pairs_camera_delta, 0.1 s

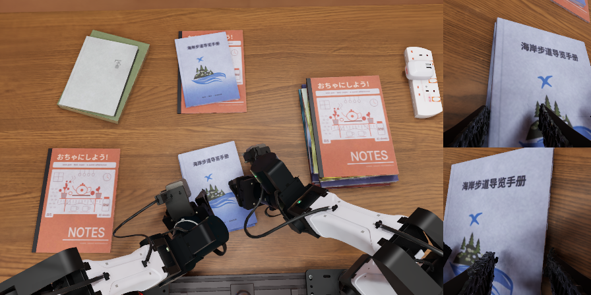R 46 85 885, -50 -9 86, 85 -20 48, 41. L -64 118 876, 8 -52 85, 90 -33 -28, 42. Camera 897, 0 -32 -95

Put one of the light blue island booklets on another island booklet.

R: position x=-6 y=+9 z=-4 rotation rx=-1.0 ry=-2.1 rz=-1.8 grip=-1 | L: position x=+1 y=+3 z=-1 rotation rx=+0.4 ry=+0.6 rz=-0.3 grip=-1
